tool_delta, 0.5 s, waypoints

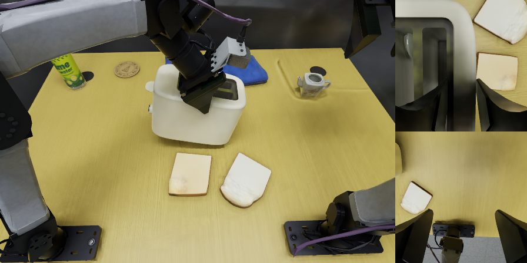R 330 241 363, -4 90 44, 100 2 6, 87. L 20 380 355, 59 81 -7, -4 -7 -100, 36. Camera 557, 0 82 58, 100 0 0

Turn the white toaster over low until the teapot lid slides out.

R500500500 L520489486511511511464
